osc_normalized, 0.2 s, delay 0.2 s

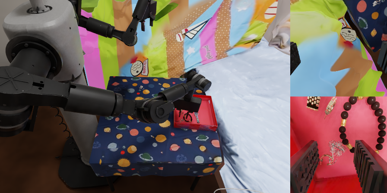R 617 -106 41, 0 -1 -100, 92 -38 0, 34. L 457 395 359, 0 2 -100, -69 -72 -2, 80. Camera 323 -766 866, 7 71 -70, 99 -10 0

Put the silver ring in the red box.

[-0.002, 0.003, 0.050, 0.000, 0.000, 0.000, 0.17, 0.000, 0.000, 0.000, 0.000, 0.000, 0.000, -1.00]
